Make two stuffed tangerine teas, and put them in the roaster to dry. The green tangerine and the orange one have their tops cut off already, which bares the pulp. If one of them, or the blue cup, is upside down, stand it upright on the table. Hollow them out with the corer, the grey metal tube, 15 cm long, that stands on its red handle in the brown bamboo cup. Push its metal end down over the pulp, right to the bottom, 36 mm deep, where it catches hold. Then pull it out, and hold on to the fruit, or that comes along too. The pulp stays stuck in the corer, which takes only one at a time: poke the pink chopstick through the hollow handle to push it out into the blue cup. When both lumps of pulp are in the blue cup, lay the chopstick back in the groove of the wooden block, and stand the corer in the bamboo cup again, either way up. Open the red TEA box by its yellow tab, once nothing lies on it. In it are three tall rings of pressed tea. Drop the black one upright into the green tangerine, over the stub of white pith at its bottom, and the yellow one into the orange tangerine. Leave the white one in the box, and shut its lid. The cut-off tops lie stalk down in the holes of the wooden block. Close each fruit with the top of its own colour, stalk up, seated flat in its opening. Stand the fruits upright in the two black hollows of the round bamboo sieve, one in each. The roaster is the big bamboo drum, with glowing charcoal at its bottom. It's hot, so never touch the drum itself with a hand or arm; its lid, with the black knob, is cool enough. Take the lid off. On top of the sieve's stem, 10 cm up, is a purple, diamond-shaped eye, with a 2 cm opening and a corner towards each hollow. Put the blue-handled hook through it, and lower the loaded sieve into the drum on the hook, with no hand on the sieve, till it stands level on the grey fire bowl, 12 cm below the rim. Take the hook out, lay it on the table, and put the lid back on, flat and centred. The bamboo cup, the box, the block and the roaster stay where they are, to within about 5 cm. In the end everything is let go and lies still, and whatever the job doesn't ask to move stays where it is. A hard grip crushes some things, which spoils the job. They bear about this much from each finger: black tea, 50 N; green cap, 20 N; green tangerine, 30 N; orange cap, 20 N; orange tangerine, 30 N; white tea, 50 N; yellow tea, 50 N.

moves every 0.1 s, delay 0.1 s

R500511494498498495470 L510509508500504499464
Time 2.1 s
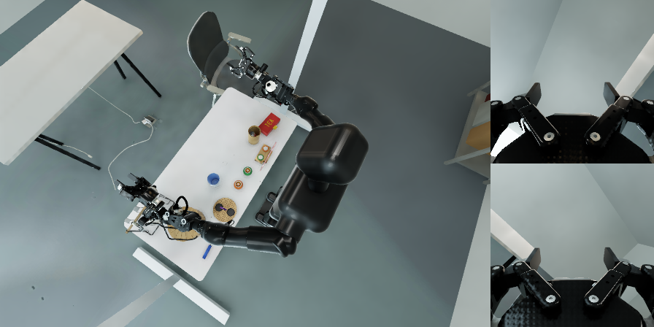C573 R477705463419471551553427542088e577721390 L366705299424466556498416446088e472713240

R501521489496497490470 L520518516500509498464
R503524488495497489479 L522523517499510498475
R504523487495497489495 L522523515499510498494
R504524485495496488500 L525522516500510497500
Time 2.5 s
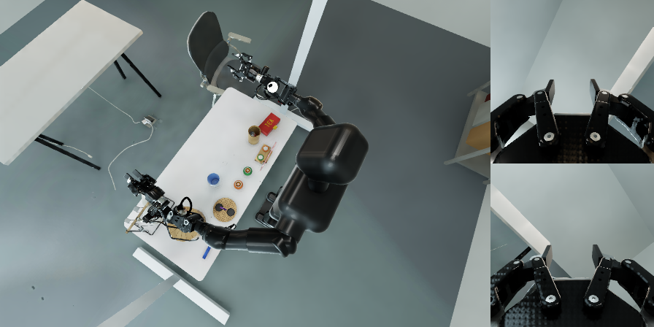C573 R476713459414485549542424549059e583722391 L373710305431467564490416447053e473716237

R504523486495496489500 L524522515499510497500
R506523485495497489500 L525521514499510497500
R506524483495497488500 L526521514499509497500
R506523483495497488500 L527521515499509497500
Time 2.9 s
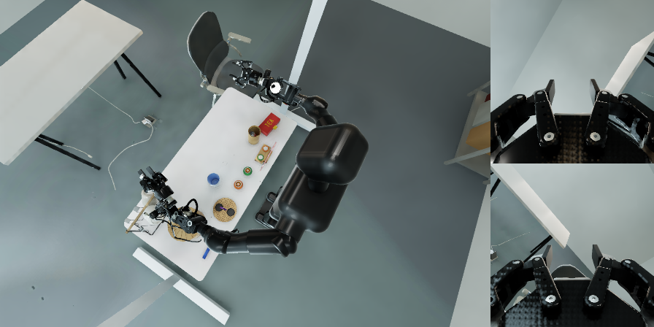C573 R478723453411503546527423557059e590722392 L384718312439470574480416449053e474719233

R508523482495497489500 L527520514499509497500
R509523480495497489500 L527520514499510497500
R509523481495497488500 L527519514499509497500
R510522480495498488500 L528519514499509497500
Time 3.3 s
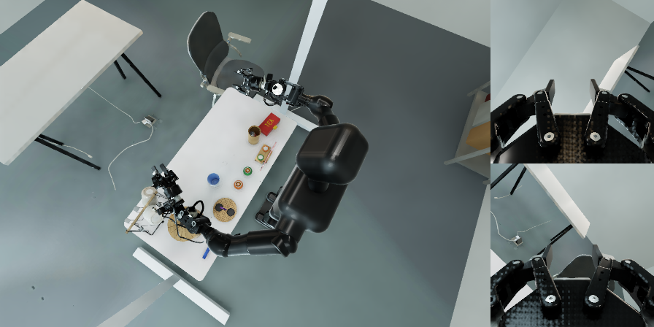C573 R480732445411521541512425565059e596721393 L395726318449473582470417454053e475721230

R511522479494498488500 L530519514500509497500
R511522478494497489500 L528519513499508497500
R512522479495498489500 L529519514499509496500
R513523477495498488500 L531518514499510496500
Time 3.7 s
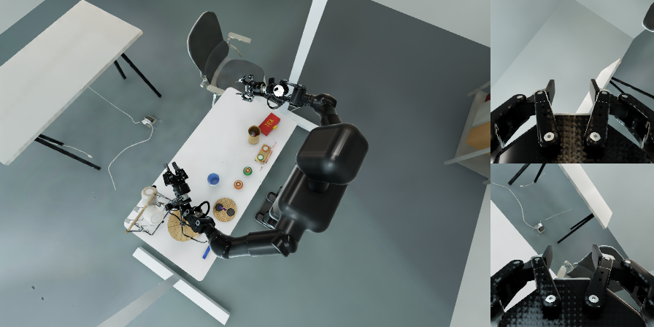C573 R485741436415539536498430571059e599718394 L407733323458476587461418459053e477724228

R512522477494497488500 L530518513499509497500
R513521477494498489500 L531517513499508497500
R514520476495498489500 L532517514499508496500
R514520475495497489500 L531517513499508496500
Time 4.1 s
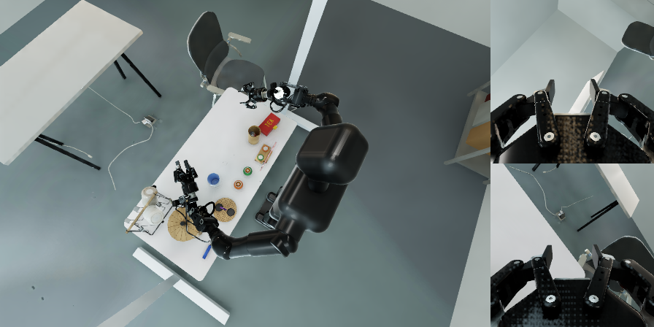C573 R490752425423557528483439578059e601716395 L420740329469479593452419466053e478726227

R516521476494498488500 L531517512499509497500
R516520475494498488500e501484505 L533517513499509496500
R515518476495498489500e500483505 L531516513499508496500
R516515480496499489500 L531515512500508496500
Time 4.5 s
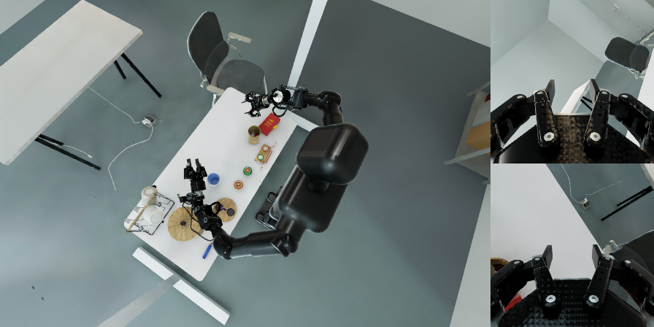C573 R496760415432570520472450582059e602713395 L431745333478481596445421472053e479728227

R516516476495498489500 L532514511499508497500
R516518474495498489500 L532515512499508497500
R516518474495498489500e493468506 L528513510499507497500
R517513479496498489500 L526512509499507497500
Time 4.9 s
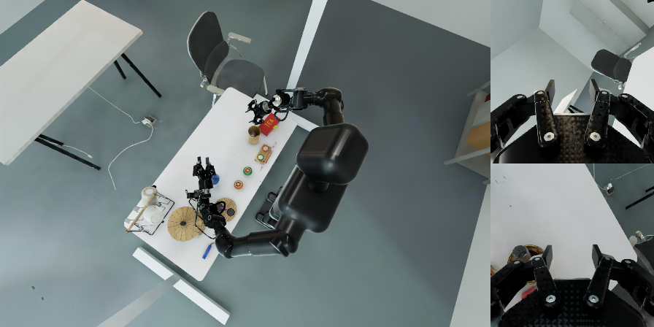C573 R503769404444582512463463585059e601707397 L443751337488483598440423479053e480730228

R514509482497498491500 L523510508499506497500
R507504489499499495500 L516507505500503498500e505507501
R506504491499499495500 L510504503500502499500e505506500
R508505489498499495500 L506504502
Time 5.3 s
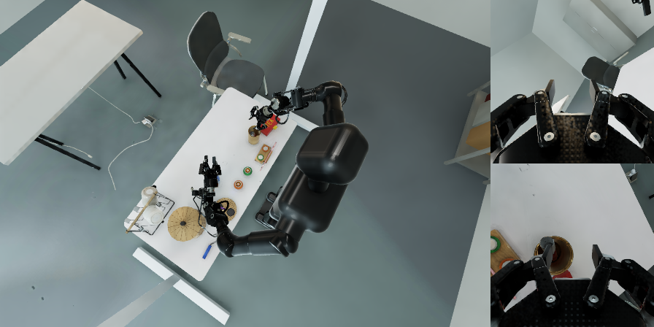C573 R509774396455589506457472586059e597698398 L451754339494484599436425484053e482732229

R507505489498499495500 L505503502
R505504491498499496500 L504502501500501499500
R503503493499500497500 L504501501
R504503494499500498500 L503501501
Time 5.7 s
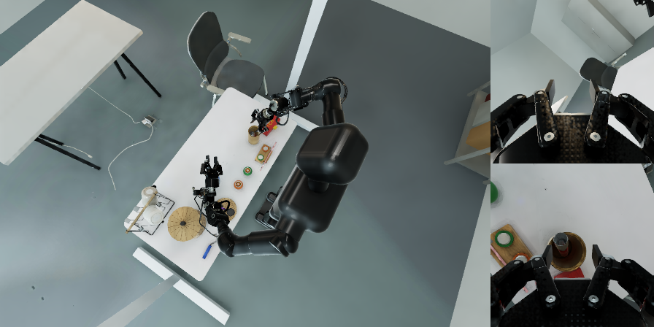C573 R512776392461592503455478587059e595694398 L452755340495485599436425485053e482733229

R503502494499499498500 L503502501
R503503494 L503502501
R503503494499500498500e493490499 L503502501500501499500
R504503495499499497500e492488499 L503502501
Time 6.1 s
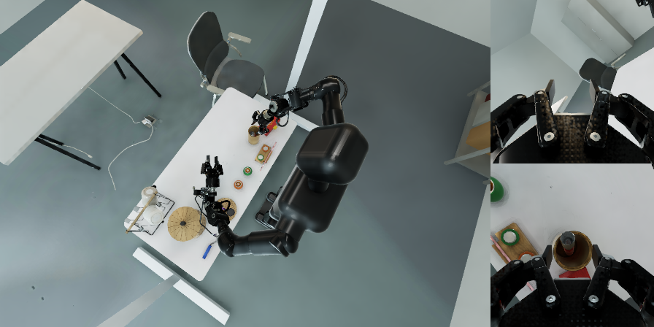C573 R513778390464593501454481587059e593692398 L453755340495484599435425485053e482733229

R499499498 L502502501
R498499499
hold
hold
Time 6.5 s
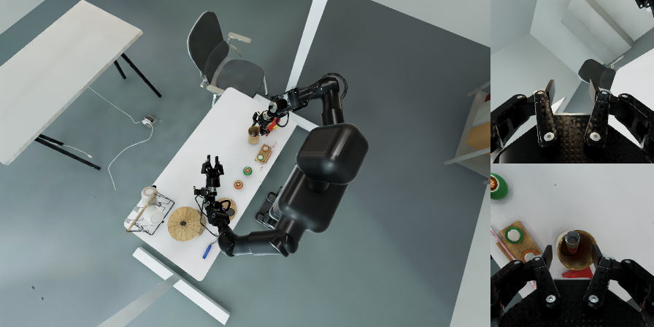C573 R514778389465594501453482587059e591690398 L454755340496484599435426486053e482733230

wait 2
R497510500
R494518500
R497516499
R497513499e488498498
R496514500e486496498
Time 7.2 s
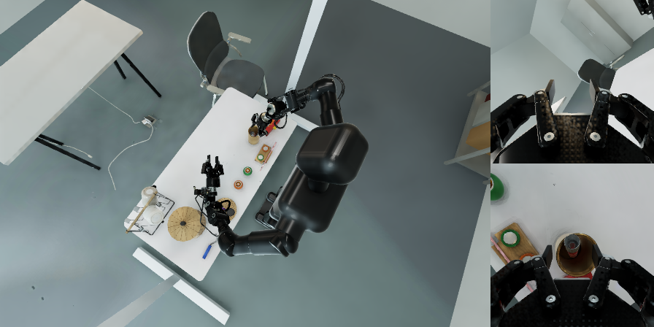C573 R512784389465594500453482587059e588692398 L454755340496484599435426486053e482733230

R494511501
R495508500
R498506499
R499507499
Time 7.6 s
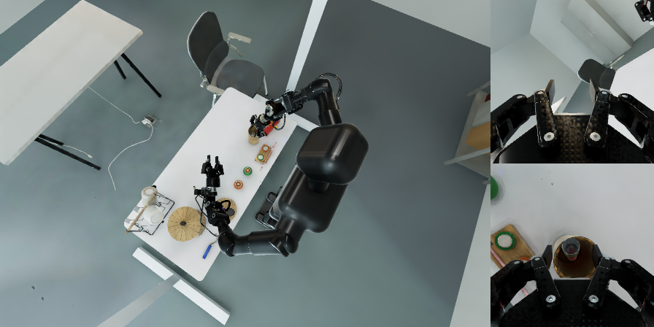C573 R510787389465594501453482587059e584692397 L454755340496484599435426486053e482733230

R499507500e490495498
R499508500e489494497
R496503501
R497503500
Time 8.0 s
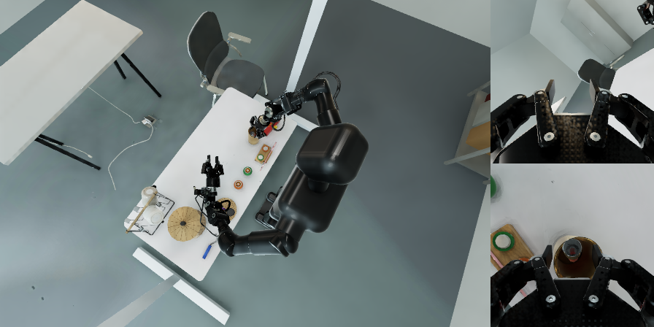C573 R510790389465594501453482587059e581691397 L454755340496484599435426486053e482733230

R499504499
R500503499500500500460
R501502499500500500460e496496499
R501501500500500500463e497496499
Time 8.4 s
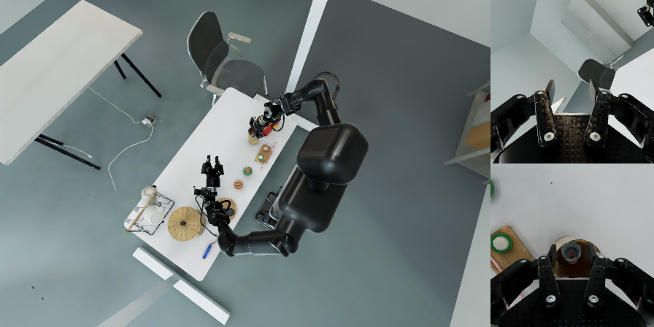C573 R509791389465594501453482587038e580691397 L454755340496484599435426486053e482733230

R499499500500500500482
R499499499500500500484
R499499499500500500484
R500500499500500500484
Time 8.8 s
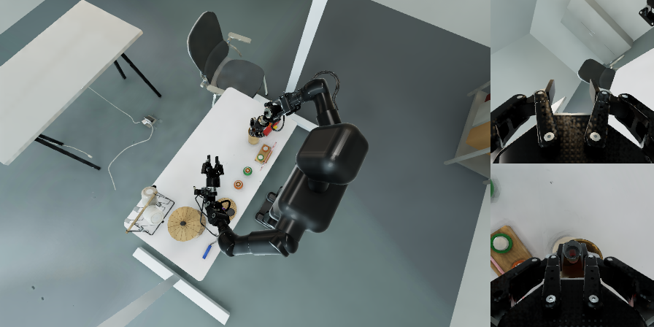C573 R509791389465594501454482587027e580690396 L454755340496484599435426486053e483733229

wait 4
R500485500 L504500486500502501500
R500470500 L508501472500503502500
R498466502 L506503468499502502500
R498466502 L514509476499502502500
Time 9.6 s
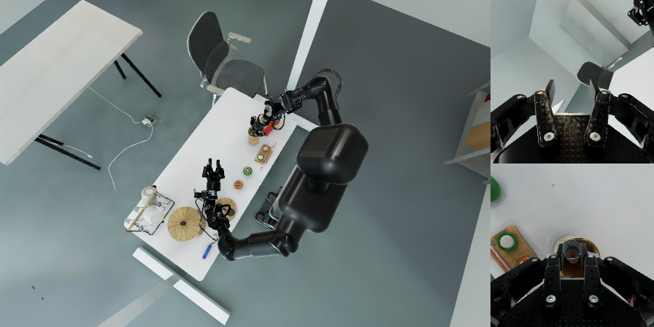C573 R509784389466594501453482587027e582686396 L456755334499484599436425487053e483733225

R498464501e506474496 L523513483499503502500
R497465501e504473494 L525514487
R496464501 L522512496500502500500
R498462501 L521511504500502501500
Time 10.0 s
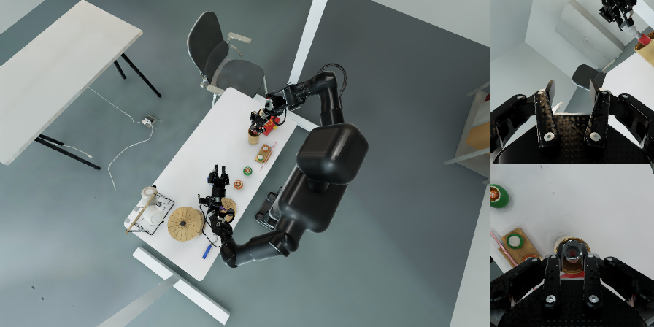C573 R509771388466594501453482587027e584677395 L465760327503485599437423490053e485734219

R498465501 L520509508
R494465497497500505490e510481494 L516506507500502501500
R491465493494500508490e513482494 L514505506
R493474497496500506490 L507503504
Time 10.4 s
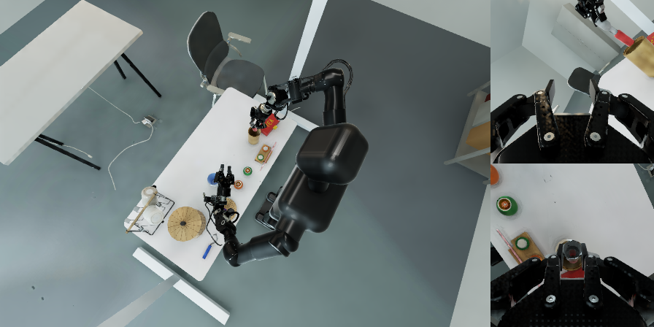C573 R508758387462593497454484587027e588671393 L472763330506485599438422492053e487736220

R492483493494500509490 L503501502
R490487488490501512490 Le505505499
R490490486487501513490e515505503 Le505505499
R490493486487501513490e512506503
